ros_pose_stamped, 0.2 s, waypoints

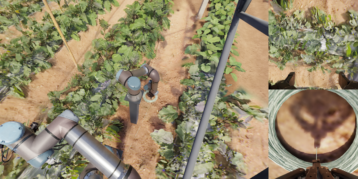R -143 -726 114, -19 39 -90, -91 -42 0, 1. L 366 362 1214, 46 -1 -89, -1 100 -1, 88. Camera -215 348 1941, 17 -52 -83, -95 -32 0
right_pose: {position: {x: -0.1432, y: -0.7262, z: 0.1138}, orientation: {x: -0.823, y: 0.524, z: 0.187, w: 0.116}}
right_gripper: {position: 0.0010}
left_pose: {position: {x: 0.3659, y: 0.3616, z: 1.2143}, orientation: {x: -0.008, y: 0.972, z: -0.005, w: 0.235}}
left_gripper: {position: 0.0876}

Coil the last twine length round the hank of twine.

right_pose: {position: {x: -0.1411, y: -0.7235, z: 0.1078}, orientation: {x: -0.823, y: 0.523, z: 0.187, w: 0.118}}
right_gripper: {position: 0.0002}
